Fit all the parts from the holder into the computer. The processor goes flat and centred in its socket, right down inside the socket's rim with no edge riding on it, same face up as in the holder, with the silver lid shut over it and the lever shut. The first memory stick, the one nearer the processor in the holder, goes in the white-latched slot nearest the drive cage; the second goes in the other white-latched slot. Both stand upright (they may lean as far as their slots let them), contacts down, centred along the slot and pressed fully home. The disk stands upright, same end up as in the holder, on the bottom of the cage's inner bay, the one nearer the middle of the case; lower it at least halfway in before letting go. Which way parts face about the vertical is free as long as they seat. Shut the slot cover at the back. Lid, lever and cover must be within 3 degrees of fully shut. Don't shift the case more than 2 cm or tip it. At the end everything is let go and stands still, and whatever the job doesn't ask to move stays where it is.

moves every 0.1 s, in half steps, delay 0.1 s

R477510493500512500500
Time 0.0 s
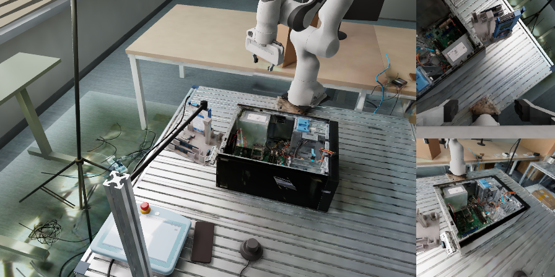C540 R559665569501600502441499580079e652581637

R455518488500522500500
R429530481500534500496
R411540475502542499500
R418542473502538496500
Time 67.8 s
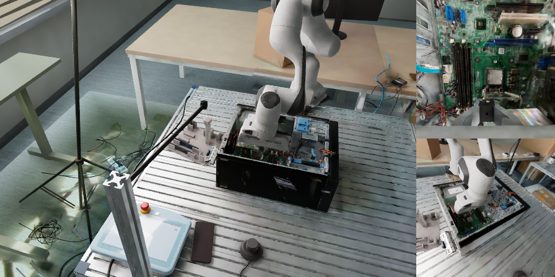C540 R556726498501599516404497527000e588598573

R493526469494500506500
R492524472496500505500
R492524472495502503500
R489526471494502501500
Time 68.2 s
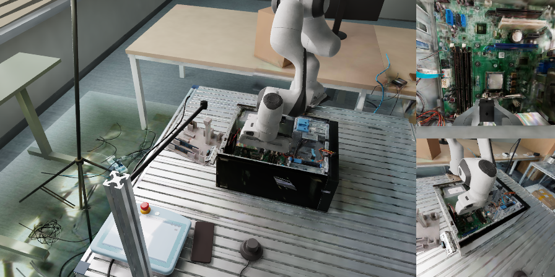C540 R556727496498599514404494527000e588599572

R487528468491502501500
R487530468491500501500
R487530468491500501500
R488532470491502501500
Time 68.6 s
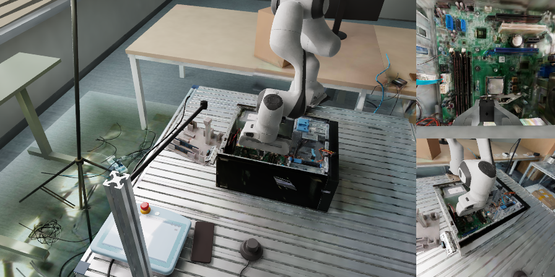C540 R556729494497599510404495527000e588600571

R490532469492502503500
R490532469492502503500
R487530468
R486528466
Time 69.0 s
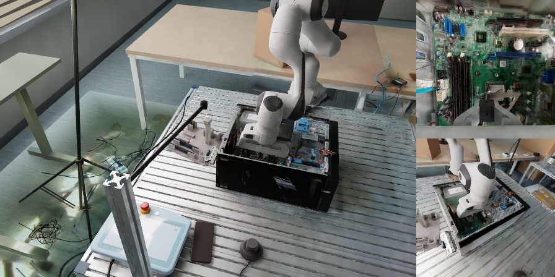C540 R555731492496600507404494528000e587601570

R484528467
R483528466
R484528467
R488530472
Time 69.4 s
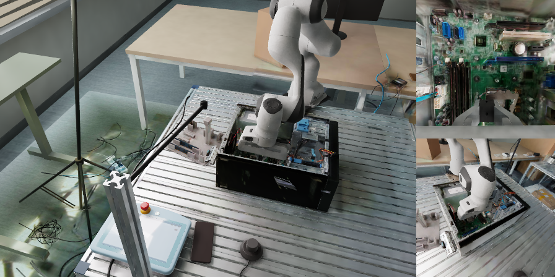C540 R554733490496600507404494528000e586603568

R491532478
R490532480
R491534482
R491534482
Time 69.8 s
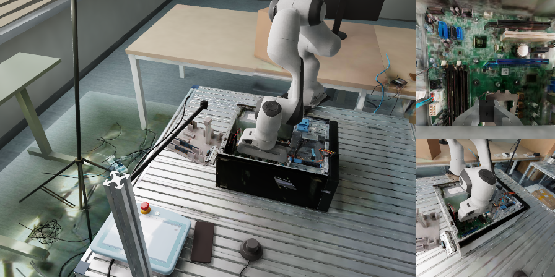C540 R554735489496600507404494527000e585605567

R491534482
R491534482
R491534482
R491534482
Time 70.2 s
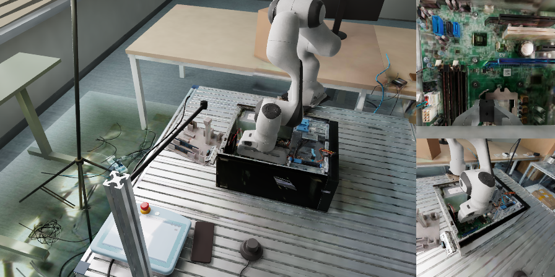C540 R554738489496600507404494527000e585606566

R491534482
R500500500500500500500
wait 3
R500472500
R500444500497500499500
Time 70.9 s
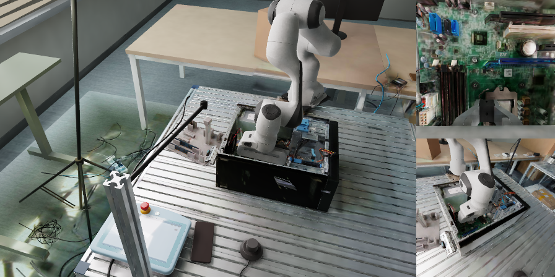C540 R554738489496600507404494527000e585606567

R501398502496500498500
R504362507497500495500
R507338512495502492500
R509328515493500488500
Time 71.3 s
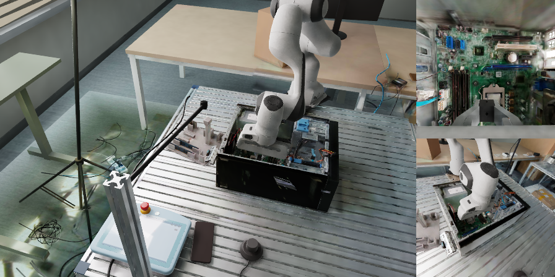C540 R553722488494600504404493528000e589599572

R508336516492498486500
R503348517493498485500
R494386513490486487500
R484420508487476487500
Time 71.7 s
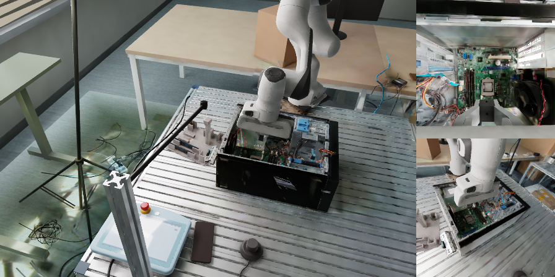C540 R552700488495600501404495528000e595589581

R473452502483464487500
R462470500481456488500
R456480494479452489500
R455482488475450490500
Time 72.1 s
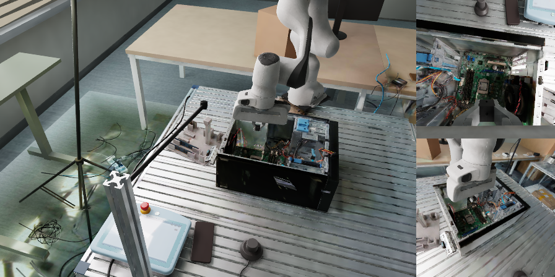C540 R546690490497600493400498508000e596586587

R453484485473450491500
R451484481471448492500
R445490480470448490500
R439496477470448490500
